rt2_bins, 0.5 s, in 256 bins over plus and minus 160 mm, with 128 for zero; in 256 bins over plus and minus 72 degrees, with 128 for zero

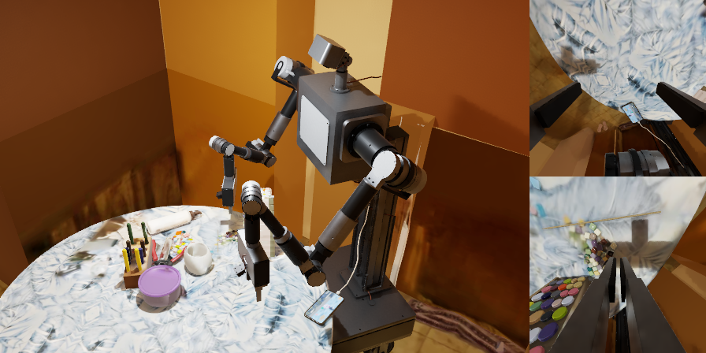R 363 -170 100, 1 0 -100, -38 -93 0, 4. L 463 429 290, 0 2 -100, 0 -100 -2, 82. Camera 782 1414 1386, -28 -78 -56, -94 34 0

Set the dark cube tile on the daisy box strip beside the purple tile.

0 126 141 88 128 128 87 195 128 128 128 128 128 128 0
